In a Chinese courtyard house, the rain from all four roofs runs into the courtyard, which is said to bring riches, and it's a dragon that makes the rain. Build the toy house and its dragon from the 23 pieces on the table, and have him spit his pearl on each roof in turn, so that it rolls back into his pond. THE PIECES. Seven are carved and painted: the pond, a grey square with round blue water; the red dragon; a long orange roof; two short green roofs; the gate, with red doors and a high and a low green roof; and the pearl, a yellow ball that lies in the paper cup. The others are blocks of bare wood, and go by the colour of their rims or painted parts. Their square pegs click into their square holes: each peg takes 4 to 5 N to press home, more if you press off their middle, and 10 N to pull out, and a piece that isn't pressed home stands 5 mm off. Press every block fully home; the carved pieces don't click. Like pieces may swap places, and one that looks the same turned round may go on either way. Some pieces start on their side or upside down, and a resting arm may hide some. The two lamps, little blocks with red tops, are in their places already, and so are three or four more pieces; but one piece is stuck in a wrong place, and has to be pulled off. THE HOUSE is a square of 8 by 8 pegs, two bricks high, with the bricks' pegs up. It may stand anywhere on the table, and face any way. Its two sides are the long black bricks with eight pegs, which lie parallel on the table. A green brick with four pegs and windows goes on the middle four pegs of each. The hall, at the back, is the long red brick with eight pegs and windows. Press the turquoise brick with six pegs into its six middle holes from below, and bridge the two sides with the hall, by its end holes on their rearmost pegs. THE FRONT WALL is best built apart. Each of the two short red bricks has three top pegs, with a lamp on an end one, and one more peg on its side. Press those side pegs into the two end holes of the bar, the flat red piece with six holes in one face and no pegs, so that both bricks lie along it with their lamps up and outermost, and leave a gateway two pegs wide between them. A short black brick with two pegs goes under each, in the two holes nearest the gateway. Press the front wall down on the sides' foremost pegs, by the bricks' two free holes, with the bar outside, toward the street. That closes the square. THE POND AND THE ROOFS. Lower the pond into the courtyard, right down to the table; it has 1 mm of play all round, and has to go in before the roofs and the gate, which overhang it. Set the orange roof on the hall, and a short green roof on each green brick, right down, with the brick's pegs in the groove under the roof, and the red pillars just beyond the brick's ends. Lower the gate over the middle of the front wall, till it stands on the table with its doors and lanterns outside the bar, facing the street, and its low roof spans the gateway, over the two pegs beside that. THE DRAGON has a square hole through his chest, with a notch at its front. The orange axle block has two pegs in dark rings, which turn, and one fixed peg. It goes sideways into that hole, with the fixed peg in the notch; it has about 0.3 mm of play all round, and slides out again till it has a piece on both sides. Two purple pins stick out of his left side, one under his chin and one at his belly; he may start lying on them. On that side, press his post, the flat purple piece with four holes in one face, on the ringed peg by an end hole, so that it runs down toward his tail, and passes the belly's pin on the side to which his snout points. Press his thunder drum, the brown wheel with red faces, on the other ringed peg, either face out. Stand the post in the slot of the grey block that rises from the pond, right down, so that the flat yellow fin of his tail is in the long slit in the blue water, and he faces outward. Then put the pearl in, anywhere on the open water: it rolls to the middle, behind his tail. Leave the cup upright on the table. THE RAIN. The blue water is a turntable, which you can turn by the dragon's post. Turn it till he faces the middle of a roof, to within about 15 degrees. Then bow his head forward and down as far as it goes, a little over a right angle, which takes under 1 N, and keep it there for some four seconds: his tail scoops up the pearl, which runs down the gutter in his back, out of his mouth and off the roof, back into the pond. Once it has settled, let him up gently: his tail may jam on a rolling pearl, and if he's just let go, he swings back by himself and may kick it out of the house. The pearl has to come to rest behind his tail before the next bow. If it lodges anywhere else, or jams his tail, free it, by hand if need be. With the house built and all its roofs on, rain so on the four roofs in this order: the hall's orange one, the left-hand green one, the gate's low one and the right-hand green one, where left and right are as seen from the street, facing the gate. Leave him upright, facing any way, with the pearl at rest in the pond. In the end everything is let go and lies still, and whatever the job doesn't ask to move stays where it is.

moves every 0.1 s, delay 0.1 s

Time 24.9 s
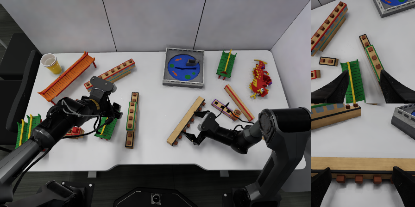C565 R533703322428550549557501582097 L458666326522585548590501457050

R501499502
R501499502
R500499502
R501499502
R501499502
R501499502
R501499502
R500499502
R501499502
R500499502
R500499502
R509495502
R517491501500501499500
R531492499501503499500
R543492500503505500500
